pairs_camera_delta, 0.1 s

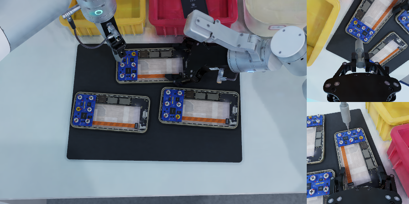R 49 -84 911, -77 0 64, 23 -93 28, 63. L -75 -110 832, 8 31 95, 54 79 -30, 15. Camera 861, -8 -32 -94

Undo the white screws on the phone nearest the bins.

R: position x=+1 y=+2 z=+2 rotation rx=-0.2 ry=+0.5 rz=+0.0 grip=-1 | L: position x=+0 y=+3 z=+2 rotation rx=-1.4 ry=-2.8 rz=-9.9 grip=-15
